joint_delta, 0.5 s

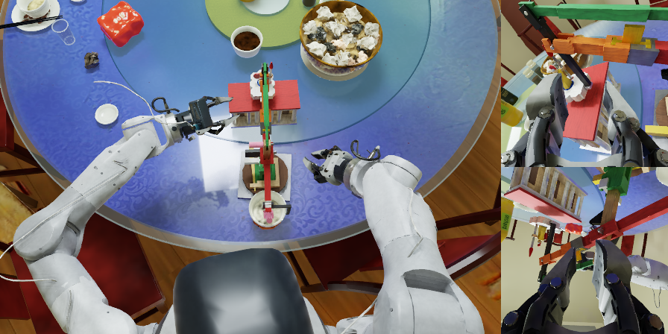R joints -97 95 80 -123 -149 35 22, 425 -162 239, 50 50 -70, -82 53 -21, 17. L joints 22 -48 -15 -80 51 -25 22, 562 33 248, 36 -93 0, -81 -31 -50, 39. Camera 58 -22 1139, 36 1 -93, 1 -100 -1

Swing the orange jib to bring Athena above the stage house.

done
